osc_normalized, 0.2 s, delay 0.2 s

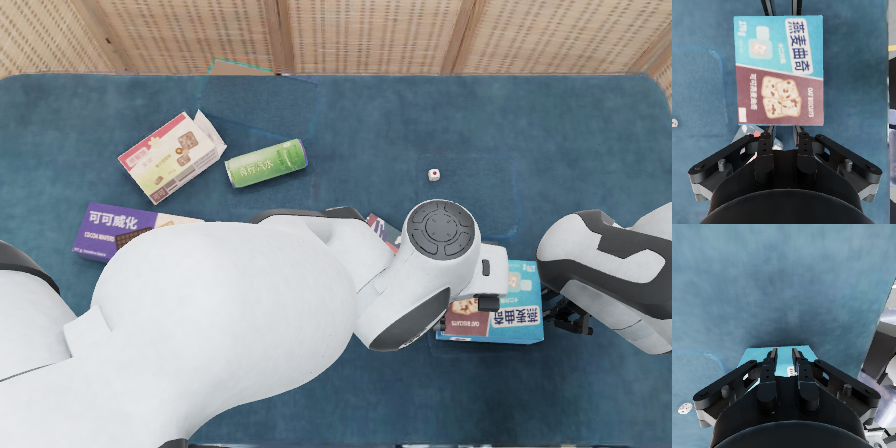R 370 -324 60, -10 18 -98, -99 -4 10, 25. L 363 -141 66, 2 -17 -99, -100 -2 -1, 30. Camera 177 0 861, 35 4 -94, 11 -99 0

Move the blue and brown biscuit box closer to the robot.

[-0.002, 0.001, 0.010, 0.000, 0.000, 0.000, 0.41, -0.001, 0.000, 0.010, -0.004, 0.002, -0.002, 0.30]
